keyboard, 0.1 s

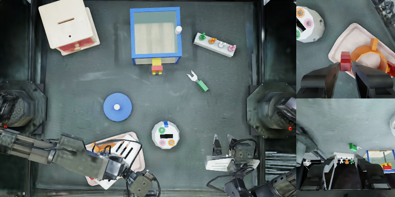R 248 755 -92, -2 68 73, -100 -2 -1, 34. L -68 718 -145, 18 98 -12, -58 1 -81, 18. Camera 870, 0 100 5, 100 0 0

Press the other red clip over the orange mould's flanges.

L> a3 f2 w2 e2 x18
